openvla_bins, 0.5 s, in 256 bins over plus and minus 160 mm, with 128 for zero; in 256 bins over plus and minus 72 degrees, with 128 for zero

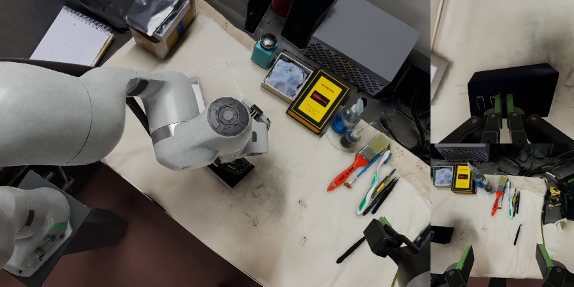R 299 146 591, 25 -21 95, 86 50 -11, 87. L 19 32 952, 0 22 98, 74 66 -15, 9. Camera 997, 0 -21 -98

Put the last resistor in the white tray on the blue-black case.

128 128 128 128 128 128 254 129 128 128 128 128 128 1
